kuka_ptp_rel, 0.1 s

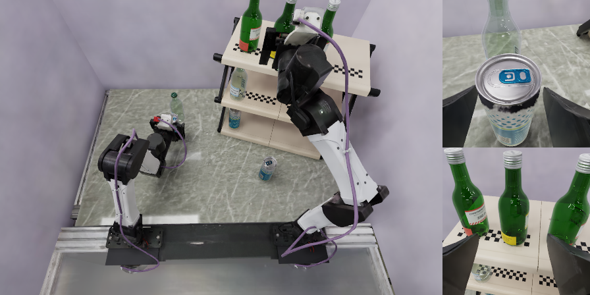R joints 37 86 117 -20 46 -8, 372 -178 561, 98 -15 13, -15 -99 0, 85. L joints -14 116 35 81 -2 0, 465 191 92, 98 -21 2, -21 -98 0, 81. Camera -173 13 949, 51 -3 -86, -2 -100 2

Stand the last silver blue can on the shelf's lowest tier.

R: GRIP(85.4)
L: PTP_REL {A1 -0.19, A2 -0.28, A3 -0.26, A4 0.40, A5 -0.35, A6 -0.20}
L: GRIP(40.2)
